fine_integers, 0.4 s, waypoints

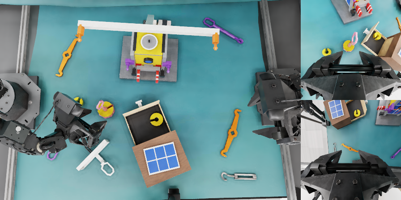R -86 -265 214, -13 41 -90, 99 1 -14, 63. L -60 168 63, 43 -50 -75, -55 -81 22, 62. Camera -150 0 778, 20 -1 -98, -2 -100 0
-8587,-26537,21411,-19543,-19091,-2690,6280,-6034,16810,6342,25311,-6721,8119,6197

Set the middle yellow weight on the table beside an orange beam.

-8585,-26539,21410,-19543,-19092,-2690,6280,-7955,13225,7752,27277,-569,5970,6280
